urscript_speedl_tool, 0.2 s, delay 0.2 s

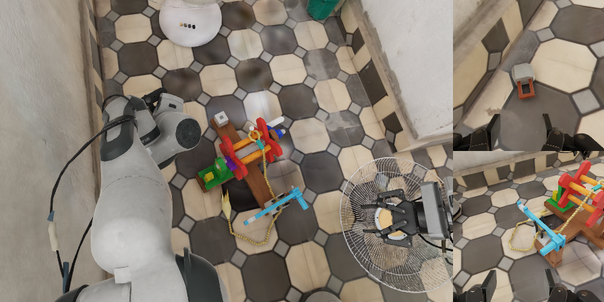R 424 729 49, -75 66 1, 10 9 99, 60. L -198 880 371, -46 78 41, 77 13 62, 53. Camera 1003, 8 95 30, 100 -8 0

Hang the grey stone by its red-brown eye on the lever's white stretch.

speedl(in_tool([0.000, 0.000, 0.000, 0.00, 0.00, 0.00]), a=5) # right
rq_move(84) # right
speedl(in_tool([-0.039, -0.002, 0.111, 0.04, 0.22, -0.32]), a=5) # left
rq_move(103) # left
